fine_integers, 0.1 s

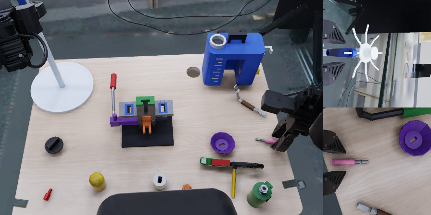R 440 -373 21, 4 13 -99, 95 -31 0, 36. L 662 298 367, 84 22 -49, 26 -96 2, 38. Camera 19 0 906, 54 -3 -84, -5 -100 0
44020,-37317,2093,-24704,-18018,-1627,3550,66173,29792,36666,-25901,-3587,-15143,3779

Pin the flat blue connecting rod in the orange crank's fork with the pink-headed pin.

44016,-37196,1789,-24629,-18109,-1624,0,66365,29874,36170,-25898,-3510,-15018,0
